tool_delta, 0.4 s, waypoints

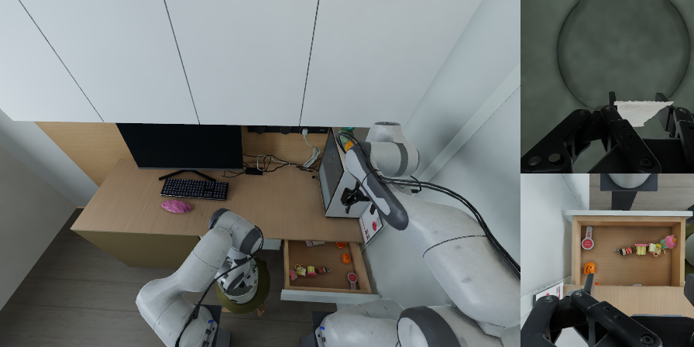R 361 690 399, -1 95 -32, -100 0 5, 87. L -124 1393 349, -3 100 -2, 10 2 99, 43. Camera 1111, -1 75 66, 100 2 0

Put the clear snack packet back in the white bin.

R500500500500500500500 L497507541497498500467
